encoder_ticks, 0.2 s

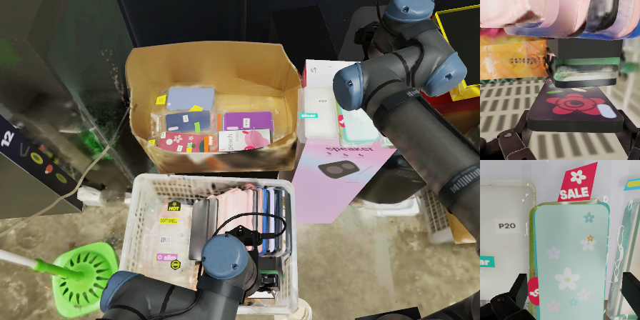R joints -79 -101 -95 -74 90 17, 572 -336 964, 0 0 -100, -12 -99 0, 87. L joints -115 -76 -142 -55 79 -15, 188 14 830, -11 -17 -98, -18 -97 19, 76. Camera 110 58 1762, 40 -7 -91, -17 -98 0
1149,898,972,1202,3075,2241,87,738,1189,435,1427,2942,1880,76

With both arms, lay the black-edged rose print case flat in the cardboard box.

1149,898,972,1202,3075,2241,88,738,1192,440,1421,2942,1880,36
